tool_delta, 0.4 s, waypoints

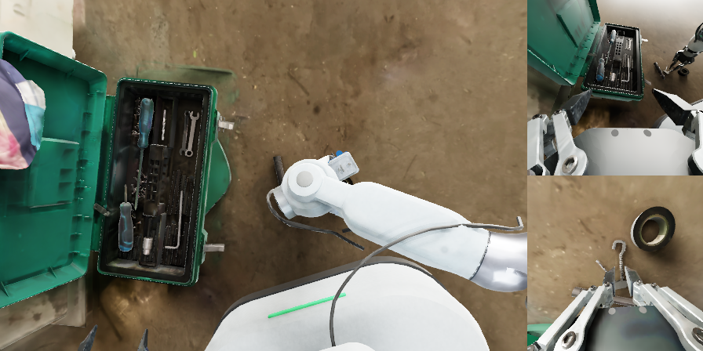R 0 832 -26, 0 100 0, 49 0 -87, 19. L -353 555 -295, 0 64 76, 100 0 1, 101. Camera 849, -15 99 -2, 99 15 0

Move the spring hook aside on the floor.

R501501504500500500501 L500500500
